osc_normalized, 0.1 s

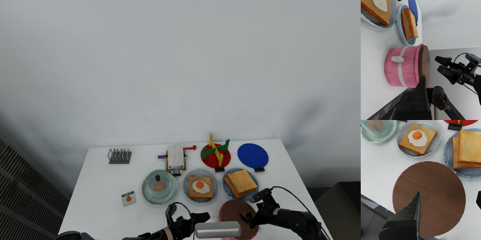R 164 -214 162, 44 36 -82, 42 -89 -16, 86. L 138 -16 184, 39 -89 -24, -4 -28 96, 74. Camera -101 59 959, 70 -2 -71, -5 -100 -2

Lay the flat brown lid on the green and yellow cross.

[0.000, 0.000, 0.000, 0.000, 0.000, 0.000, -0.75, -0.019, -0.011, -0.032, -0.001, 0.033, -0.012, -0.46]
